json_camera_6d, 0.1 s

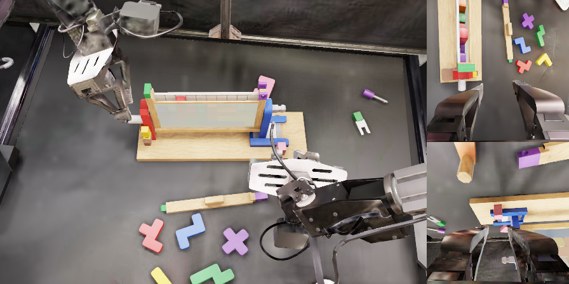R 133 24 676, 2 -28 96, -100 -7 0, 26. L -139 -57 596, 31 70 64, 0 68 -74, 39. Camera 699, -1 -43 -90
{"right": {"position": [0.133, 0.024, 0.676], "rotation": [-0.064, 0.958, 0.280, -0.998, -0.069, 0.005], "gripper": 0.026}, "left": {"position": [-0.139, -0.057, 0.596], "rotation": [0.950, -0.231, -0.210, 0.003, 0.678, -0.735], "gripper": 0.039}}

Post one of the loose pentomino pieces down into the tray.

{"right": {"position": [0.133, 0.024, 0.676], "rotation": [-0.062, 0.958, 0.281, -0.998, -0.067, 0.005], "gripper": 0.025}, "left": {"position": [-0.131, -0.019, 0.581], "rotation": [0.932, -0.282, -0.227, 0.050, 0.720, -0.692], "gripper": 0.040}}
